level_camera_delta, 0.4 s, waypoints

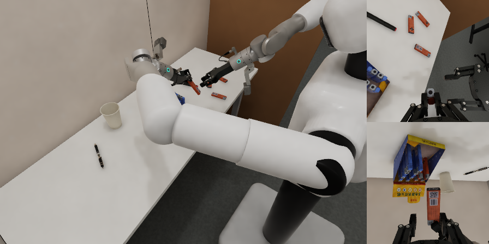R 81 535 721, -78 62 9, -18 -9 -98, 39. L 16 525 717, 57 63 53, 78 -62 -10, 12. Camera 750, -1 74 67, 100 1 0

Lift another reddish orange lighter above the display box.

R532521553495508489501 L485505498498491507488
